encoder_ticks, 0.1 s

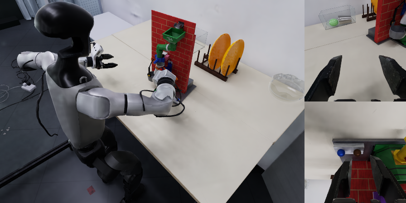R joints -77 -44 70 16 -61 -41 45, 373 -75 42, 49 11 -87, -21 98 1, 27. L joints 36 68 12 -35 -52 -2 9, 261 230 121, 95 -19 -26, -23 -96 -14, 60. Camera -118 -534 683, 44 54 -72, 77 -64 0
1169,1551,2849,2228,1353,1586,2559,27,2462,2819,2181,1653,1455,2022,2147,60

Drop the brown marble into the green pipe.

1174,1563,2861,2261,1320,1587,2516,27,2462,2819,2181,1653,1455,2022,2147,60
